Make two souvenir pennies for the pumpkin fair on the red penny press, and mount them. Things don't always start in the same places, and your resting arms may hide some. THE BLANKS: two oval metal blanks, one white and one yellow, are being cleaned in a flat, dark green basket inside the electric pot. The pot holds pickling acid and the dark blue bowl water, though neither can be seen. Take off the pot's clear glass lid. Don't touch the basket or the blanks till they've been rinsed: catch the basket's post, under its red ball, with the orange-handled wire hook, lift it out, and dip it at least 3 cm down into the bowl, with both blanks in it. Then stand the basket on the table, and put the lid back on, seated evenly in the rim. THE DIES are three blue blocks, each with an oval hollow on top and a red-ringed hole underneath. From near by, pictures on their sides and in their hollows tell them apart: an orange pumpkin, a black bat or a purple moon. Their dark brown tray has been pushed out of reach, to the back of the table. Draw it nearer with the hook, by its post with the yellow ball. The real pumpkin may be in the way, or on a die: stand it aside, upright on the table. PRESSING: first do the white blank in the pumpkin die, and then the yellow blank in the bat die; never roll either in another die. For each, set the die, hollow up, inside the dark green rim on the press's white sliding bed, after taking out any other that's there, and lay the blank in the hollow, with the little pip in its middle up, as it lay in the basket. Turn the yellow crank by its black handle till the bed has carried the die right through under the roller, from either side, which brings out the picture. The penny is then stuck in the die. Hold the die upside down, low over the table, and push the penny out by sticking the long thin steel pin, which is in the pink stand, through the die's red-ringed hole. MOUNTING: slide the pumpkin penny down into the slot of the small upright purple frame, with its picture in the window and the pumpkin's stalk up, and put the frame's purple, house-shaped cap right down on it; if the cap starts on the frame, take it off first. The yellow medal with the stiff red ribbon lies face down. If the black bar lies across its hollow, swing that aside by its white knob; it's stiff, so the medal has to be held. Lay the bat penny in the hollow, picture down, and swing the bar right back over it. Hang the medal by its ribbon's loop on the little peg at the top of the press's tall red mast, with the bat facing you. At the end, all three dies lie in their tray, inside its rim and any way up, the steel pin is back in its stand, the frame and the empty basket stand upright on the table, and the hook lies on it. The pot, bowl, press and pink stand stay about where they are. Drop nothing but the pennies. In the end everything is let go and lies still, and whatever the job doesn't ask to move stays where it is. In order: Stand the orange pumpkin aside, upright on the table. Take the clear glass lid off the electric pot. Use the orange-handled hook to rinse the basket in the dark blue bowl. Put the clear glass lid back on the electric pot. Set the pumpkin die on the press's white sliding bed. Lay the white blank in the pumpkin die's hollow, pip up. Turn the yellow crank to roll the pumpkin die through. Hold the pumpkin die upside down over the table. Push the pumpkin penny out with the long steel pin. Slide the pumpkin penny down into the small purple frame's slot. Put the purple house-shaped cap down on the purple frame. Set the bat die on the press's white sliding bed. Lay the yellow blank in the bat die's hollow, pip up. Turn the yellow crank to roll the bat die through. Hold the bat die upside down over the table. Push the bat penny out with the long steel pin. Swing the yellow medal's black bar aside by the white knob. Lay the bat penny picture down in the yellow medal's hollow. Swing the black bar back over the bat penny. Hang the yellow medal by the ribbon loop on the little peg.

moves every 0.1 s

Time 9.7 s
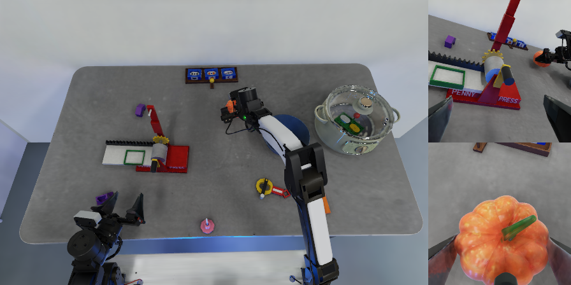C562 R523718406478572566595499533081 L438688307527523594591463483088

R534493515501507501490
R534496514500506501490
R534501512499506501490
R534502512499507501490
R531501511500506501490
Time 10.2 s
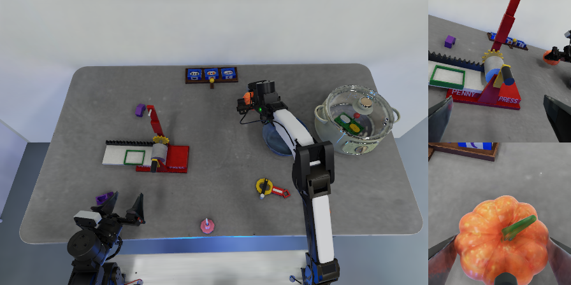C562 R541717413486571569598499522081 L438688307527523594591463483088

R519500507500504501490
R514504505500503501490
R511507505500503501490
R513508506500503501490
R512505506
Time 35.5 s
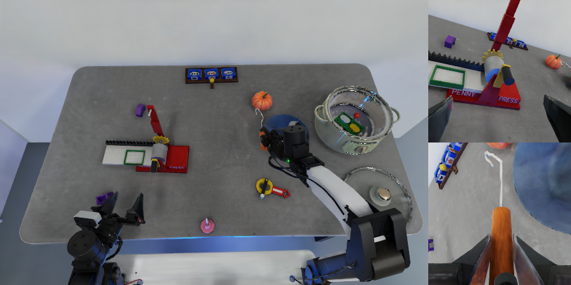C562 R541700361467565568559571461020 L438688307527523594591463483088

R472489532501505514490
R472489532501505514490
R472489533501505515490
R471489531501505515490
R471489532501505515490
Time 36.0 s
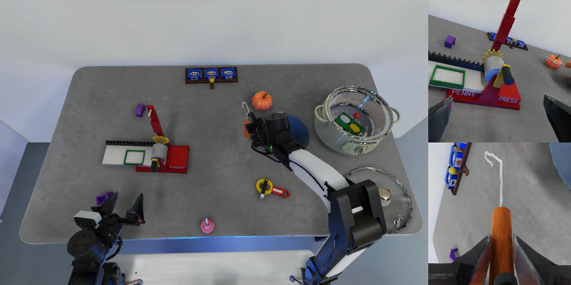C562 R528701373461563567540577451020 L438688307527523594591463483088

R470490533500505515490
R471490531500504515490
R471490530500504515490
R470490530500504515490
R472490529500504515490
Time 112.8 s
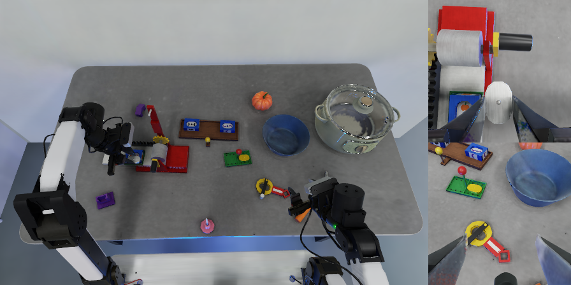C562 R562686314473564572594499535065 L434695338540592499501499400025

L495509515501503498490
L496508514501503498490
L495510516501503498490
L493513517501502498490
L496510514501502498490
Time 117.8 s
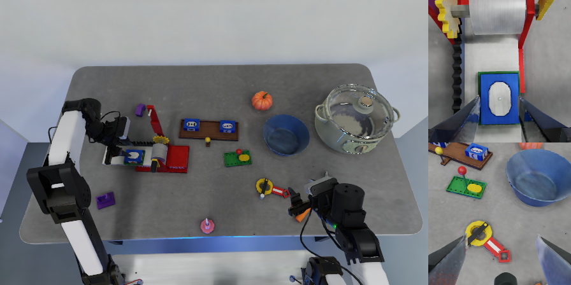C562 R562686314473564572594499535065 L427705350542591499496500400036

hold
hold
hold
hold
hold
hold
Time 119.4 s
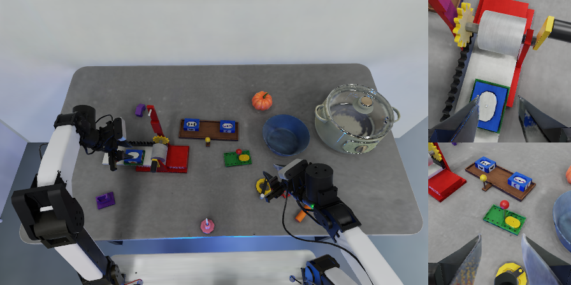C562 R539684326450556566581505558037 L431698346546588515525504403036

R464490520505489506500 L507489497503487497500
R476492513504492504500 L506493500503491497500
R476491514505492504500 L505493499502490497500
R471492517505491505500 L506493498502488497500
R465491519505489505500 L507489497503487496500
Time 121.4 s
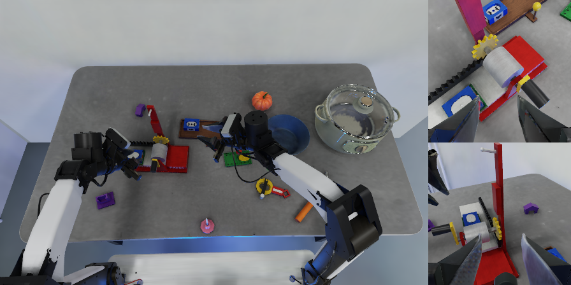C562 R487675353410528533536506593037 L440686336535577553578507438036

R465496517504488504500 L506495497504486497500
R477498510502491503500 L503496500504489498500
R477499509502491503500 L502497500504489498500
R472498514503490503500 L504497499504487498500
R466499516503489504500 L506497497504486497500
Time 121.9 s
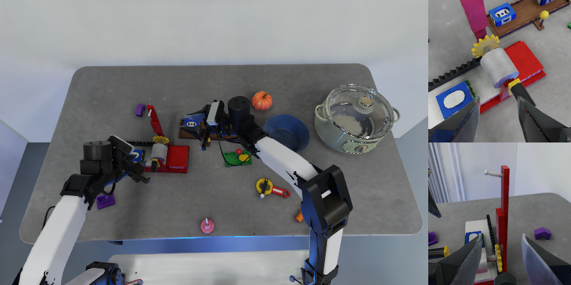C562 R474672360404520521522503598037 L444685333528574560587506451036

R477502509501492502500 L503496500504489497500
R477502510501491502500 L502498500504489497500
R474499513502490503500 L504498499505488497500
R473503512502490503500 L505498498505488497500
R477505509500492502500 L503497499505488498500
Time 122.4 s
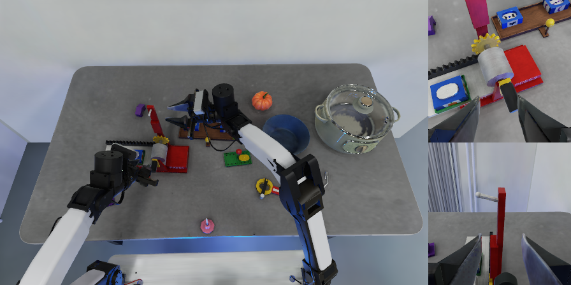C562 R462669366401513508508499600037 L447686331522572566593504464036

R486505505500495500500 L500497502504492498500
R494506501 L502498499504489497500
R498507499 L505499497505486497500
R498508500 L506498496505485497500
R498508500 L501497500505489497500
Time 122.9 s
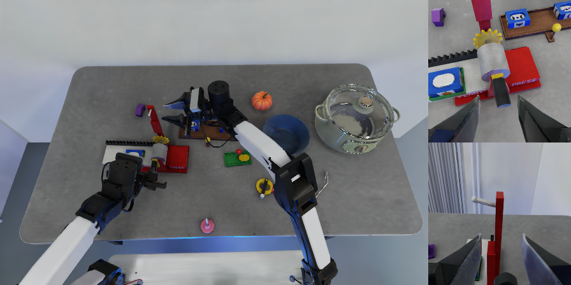C562 R459670367401513506505499600037 L449687328514570570598503478036

R499506500 L500496501505491497500
R499502499 L502497500505491497500
L503497499505490497500
L502497499504489497500
L502497499504489497500
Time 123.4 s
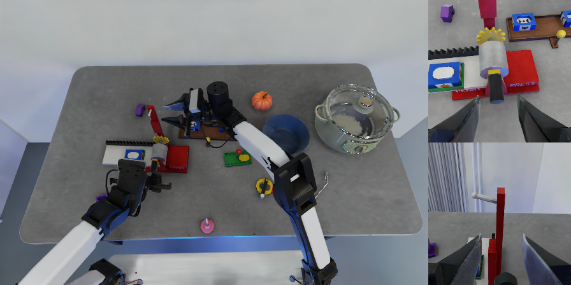C562 R459671366401514505505499600037 L451688326508567574599500489036

L501497500504491498500
L498498502503494499500
L497497503503496499500
L498497503503498499500
L498497503503498499500
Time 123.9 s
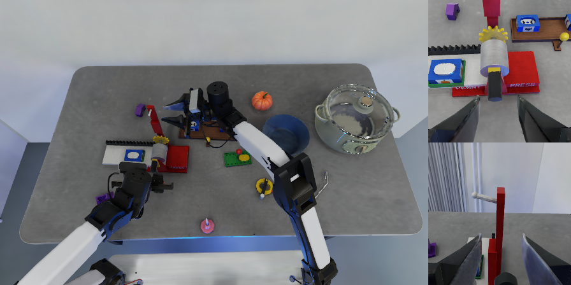C562 R459671366401514505505499600037 L452688325505567575600500494036

L499496503503498499500
L499497503
L499498502
hold
hold
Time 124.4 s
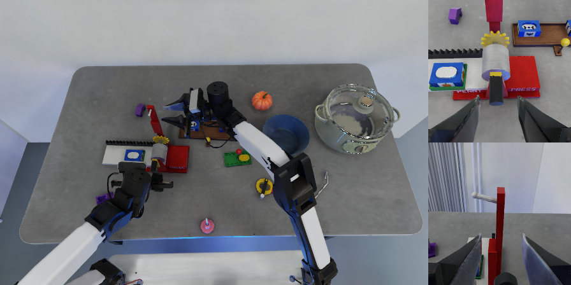C562 R459671366401514505505499600037 L451687326504565576600499495036

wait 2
R493502501 L500509505
R486503501 L500517510
R487503500 L501514509
R490501500 L503511509
R492500503 L504510509500501500500
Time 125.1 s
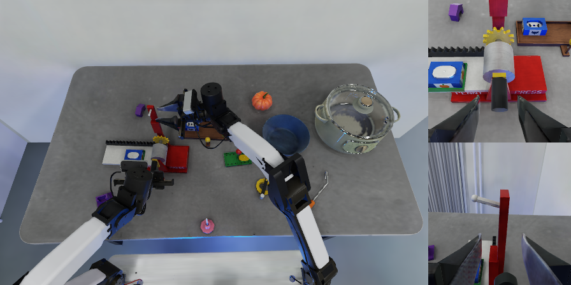C562 R454672366401514504504498600037 L451693330503565576600499497036

R491501503 L503512508
R493502501 L502508506
R494501501 L502506506
R495501502 L503505506
R495501502 L503506506
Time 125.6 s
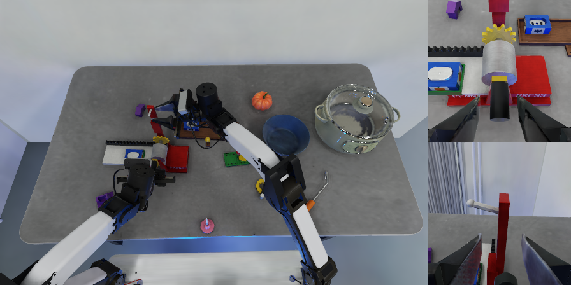C562 R451672366401514504504498600037 L451697333502565576600499498036

R494501501 L503506506
R494501501 L503506506
R495501501 L503504504
R498501502499500500495 L502502502500501500495
R500500502499500500495 L502501501500501500495
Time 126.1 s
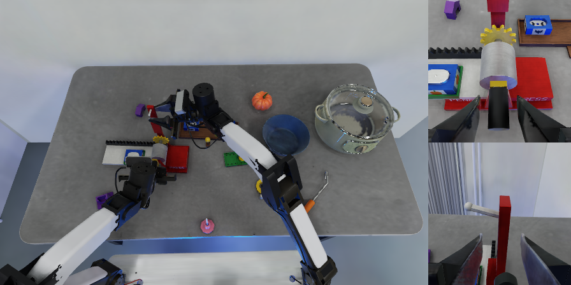C562 R449672366401514504504498600034 L451699335502565576600499497033

R501500501499500500492 L501501500500501500492
R501500501499500500492 L501501500500501500492
R501500501499500500492 L501501500500501500492
R501500500499500500492 L501501500500501500492
R500500500499500500492 L501501500499501500492
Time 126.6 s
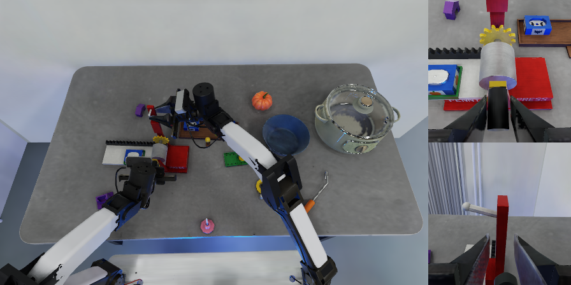C562 R449672367401514504504499600021 L451699335503565576600499497020

R500500500500500500492 L501501500499501500492
R500500500500500500492 L501500499500501500492
R500500500500500500493 L501500500500500500495
R500500500500500500494 L501500500500500500495
R500500500500500500495 L501500499500500500506
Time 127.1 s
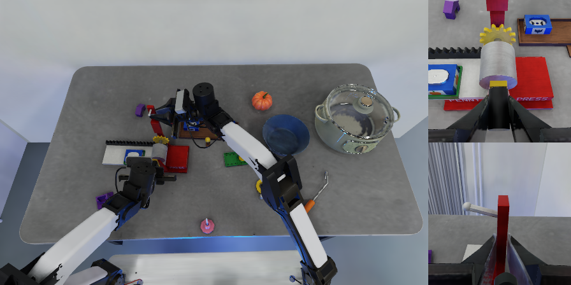C562 R449672366401514504504500600009 L451699335503565576600500497018

R500500501500501500495
R500500501500501500495
R500500501501501500495
R500500501501501500495
R500500501501500500506
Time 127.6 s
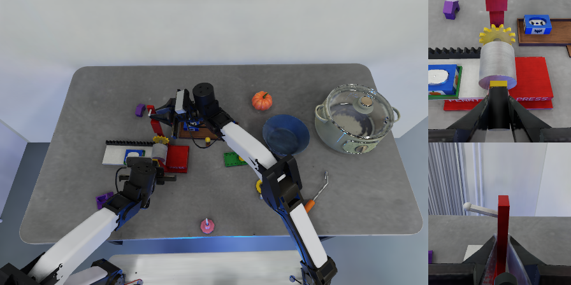C562 R449672366401514504504500600008 L451699335503565576600500497018

hold
hold
hold
L492502500
L484505501
L479509501
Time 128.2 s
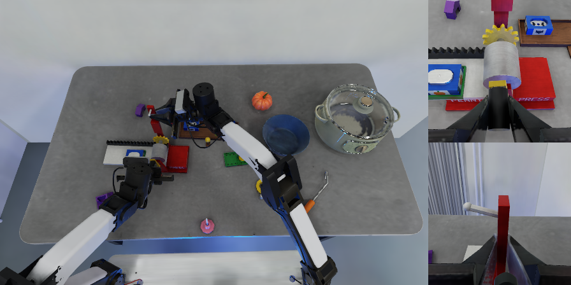C562 R449672366401514503504500600008 L449699335504564577600498496018

L478512501
L481517501
L484520501
L489522501
L494523500
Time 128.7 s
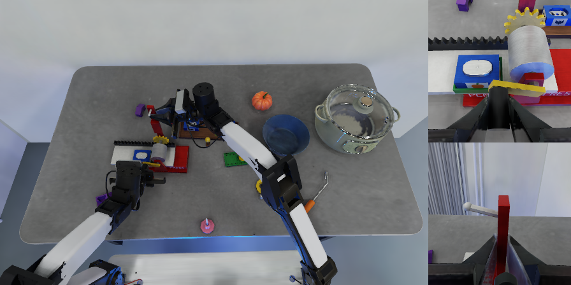C562 R449672366401514503503500600008 L441707335502564577600501497018

L499523500
L503522500
L507520499
L509518499
L511515499
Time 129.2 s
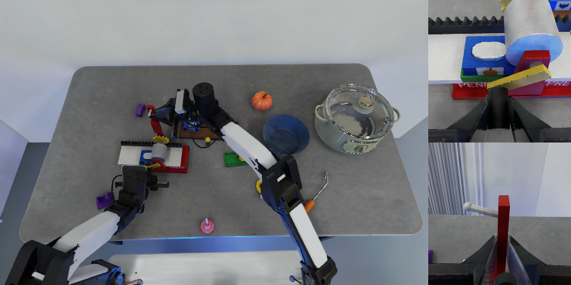C562 R449672366401514503503500600008 L443716335502565576600501497018

L511512499
L511509499
L512508499
L513506499
L513504499
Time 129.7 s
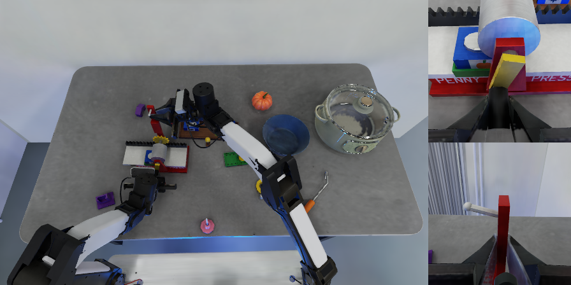C562 R449672366401514503503500600008 L449719335502564576600501497018

L513502499
L514501499
L514499499
L513497499
L512496499
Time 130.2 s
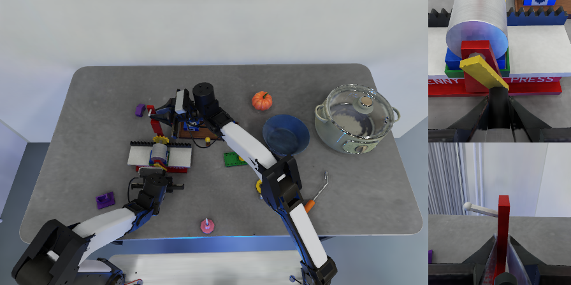C562 R449672366401514503503500600008 L455718335502565576600501497018

L511495499
L511492499
L510491499
L508490499
L506489499
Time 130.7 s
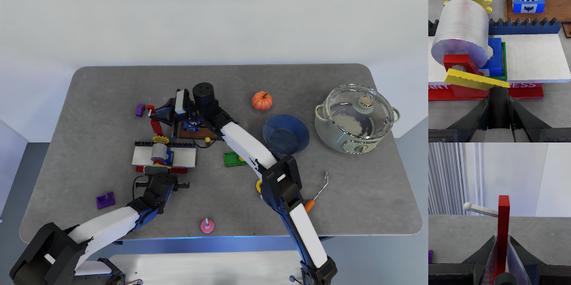C562 R449672366401514503503500600008 L460714335502564576600500497018

L504489499
L503489499
L501488499
L499488500
L497488500
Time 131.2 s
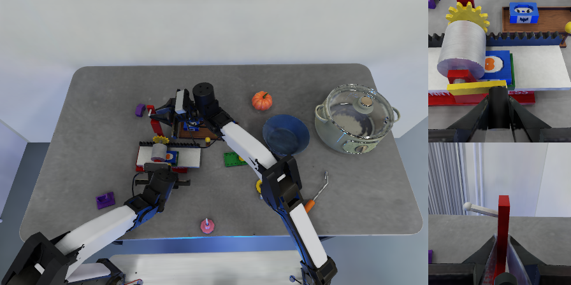C562 R449672366401514503503500600008 L461707335503564577600500497018

L495488500
L491487500
L489487500
L485489501
L482491501
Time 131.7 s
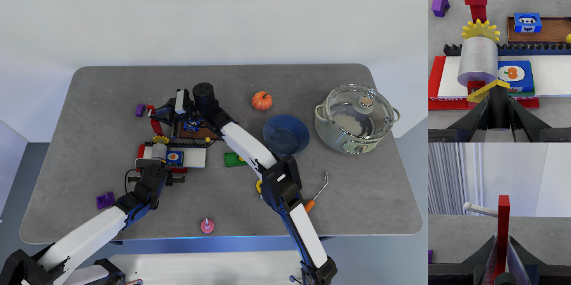C562 R449672366401514503503500600008 L457701335503564577600498497018

L479494501
L477497501
L477502501
L477506501
L484506501
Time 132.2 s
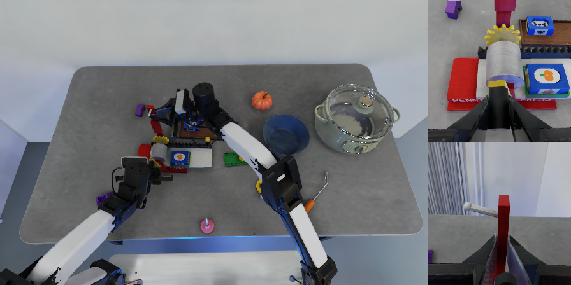C562 R449672366401514503503500600008 L448699335504564577600498496018

L486509501
L487511501
L487511501
L491509500
L493509500
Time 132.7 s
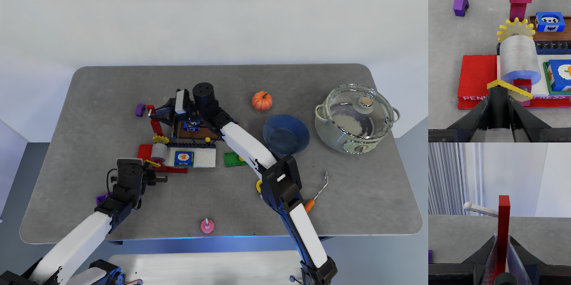C562 R449672366401513503503499600008 L444702335503564577600499497018

L494509500
L494510500
L494511500
L495510500
L496507500
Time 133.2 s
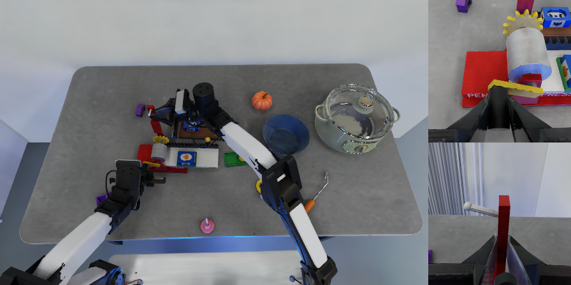C562 R449672366401513503503499600008 L442705335502564577600500497018

L498504500
L498503500
L498503500
L498504500
L498503500
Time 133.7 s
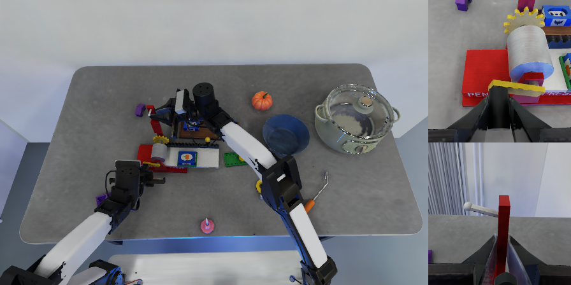C562 R449672366401513503503499600008 L441706335503565576600499497018

hold
hold
hold
R500500500499501500532 L499500500500500500518
R500500500499501500532 L500500500500500500518
